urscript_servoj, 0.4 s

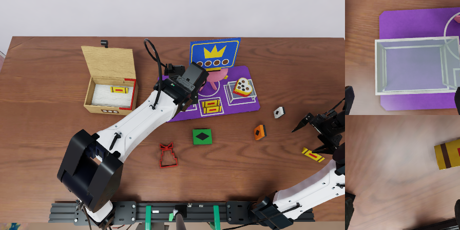R joints -42 123 90 -78 -6 8, 243 -453 69, -19 31 -93, -79 -61 -4, 94. L joints -39 109 85 -42 -22 -38, 392 22 145, 53 6 -85, 8 -100 -2, 93. Camera 67 36 793, 35 -1 -94, 0 -100 1
servoj([-0.7349, 2.1467, 1.5781, -1.3678, -0.0964, 0.1381]) # right
rq_move(3) # right
servoj([-0.6843, 1.9000, 1.4872, -0.7298, -0.3807, -0.6665]) # left
rq_move(5) # left

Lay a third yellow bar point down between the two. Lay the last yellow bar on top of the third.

servoj([-0.7894, 2.1693, 1.6384, -1.3565, 0.0016, -0.0924]) # right
rq_move(1) # right
servoj([-0.5272, 1.7331, 1.2981, -0.6019, -0.2857, -0.4483]) # left
rq_move(2) # left
